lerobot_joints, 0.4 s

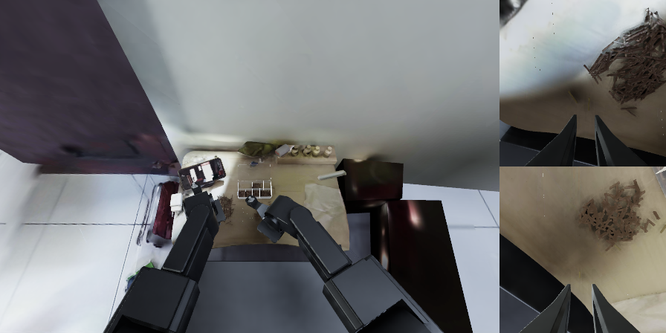R joints -4 1 28 -70 4 23 72, 393 -52 43, 0 1 -100, 78 -63 0, 22. L joints 1 2 -13 72 10 35 -70, 408 149 41, 0 0 -100, 38 -92 0, 18. Torso joints 220. Base. Camera 220 23 744, 49 0 -87, 1 -100 0
{"right_j1.pos": -3.9, "right_j2.pos": 1.3, "right_j3.pos": 28.0, "right_j4.pos": -70.3, "right_j5.pos": 3.9, "right_j6.pos": 22.9, "right_j7.pos": 71.5, "right_grip.pos": 22, "left_j1.pos": 0.9, "left_j2.pos": 1.8, "left_j3.pos": -13.4, "left_j4.pos": 72.0, "left_j5.pos": 10.1, "left_j6.pos": 34.7, "left_j7.pos": -69.9, "left_grip.pos": 18, "t1.pos": 220.0, "forward.pos": 0.0, "left.pos": 0.0, "turn_left.pos": 0.0}

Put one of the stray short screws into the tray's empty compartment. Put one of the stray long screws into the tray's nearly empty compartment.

{"right_j1.pos": -3.9, "right_j2.pos": 1.3, "right_j3.pos": 28.0, "right_j4.pos": -70.2, "right_j5.pos": 4.0, "right_j6.pos": 22.9, "right_j7.pos": 71.5, "right_grip.pos": 22, "left_j1.pos": 0.9, "left_j2.pos": 1.8, "left_j3.pos": -13.7, "left_j4.pos": 72.0, "left_j5.pos": 10.3, "left_j6.pos": 34.9, "left_j7.pos": -69.9, "left_grip.pos": 19, "t1.pos": 220.0, "forward.pos": -0.3, "left.pos": -0.2, "turn_left.pos": 0.0}
